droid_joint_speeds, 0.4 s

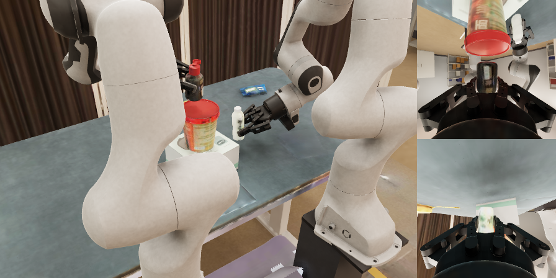R joints -27 18 5 -145 74 115 -25, 413 -212 78, 23 86 -45, -96 27 3, 36. L joints -6 19 -4 -110 -53 74 -83, 400 -33 298, -70 -66 -26, 68 -73 4, 47. Camera -422 427 764, 70 -43 -57, -53 -85 0

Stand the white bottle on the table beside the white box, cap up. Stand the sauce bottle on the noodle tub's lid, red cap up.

[-0.02, 0.02, -0.01, -0.01, -0.02, -0.06, -0.10, 1.00, -0.01, 0.03, -0.01, -0.03, -0.07, 0.01, -0.05, 0.92]
